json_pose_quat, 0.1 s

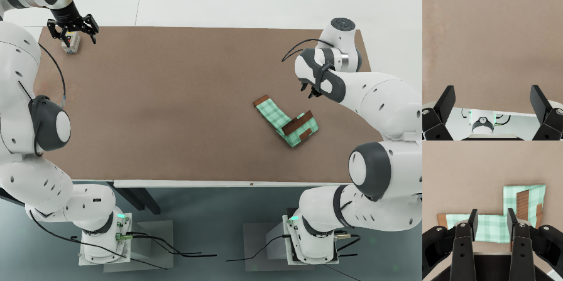R 458 -386 143, -1 0 -100, -82 -58 1, 39. L 540 444 311, -11 -4 -99, 15 -99 2, 88. Camera -195 -14 1123, 41 0 -91, 1 -100 0
{"right": {"position": [0.458, -0.386, 0.143], "rotation": [0.001, 0.888, -0.460, -0.006], "gripper": 0.039}, "left": {"position": [0.540, 0.444, 0.311], "rotation": [0.016, 0.995, 0.075, -0.057], "gripper": 0.088}}

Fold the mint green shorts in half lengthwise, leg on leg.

{"right": {"position": [0.456, -0.387, 0.145], "rotation": [0.001, 0.887, -0.461, 0.000]}}
